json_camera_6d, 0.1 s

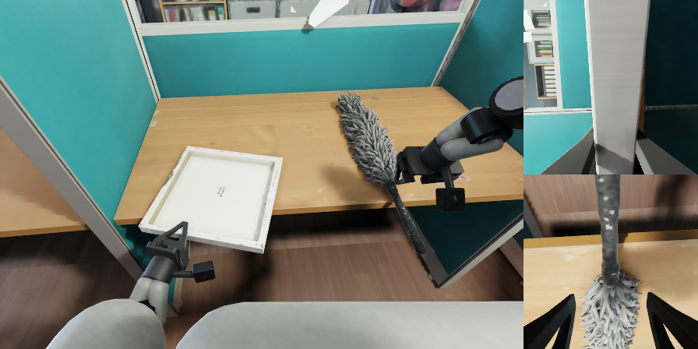R 347 12 601, -1 48 88, -100 2 -2, 59. L -184 129 615, 23 -65 72, 0 74 67, 22. Base. Camera 544, 0 -69 -72
{"right": {"position": [0.347, 0.012, 0.601], "rotation": [0.031, 0.880, -0.475, -0.999, 0.023, -0.022], "gripper": 0.059}, "left": {"position": [-0.184, 0.129, 0.615], "rotation": [0.974, 0.155, -0.165, -0.004, 0.741, 0.671], "gripper": 0.022}, "base": [0.000, 0.000, 0.000]}

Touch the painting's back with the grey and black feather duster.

{"right": {"position": [0.350, 0.021, 0.610], "rotation": [0.038, 0.877, -0.479, -0.999, 0.035, -0.016], "gripper": 0.060}, "left": {"position": [-0.184, 0.129, 0.615], "rotation": [0.974, 0.155, -0.166, -0.003, 0.741, 0.672], "gripper": 0.000}, "base": [0.000, 0.000, 0.000]}
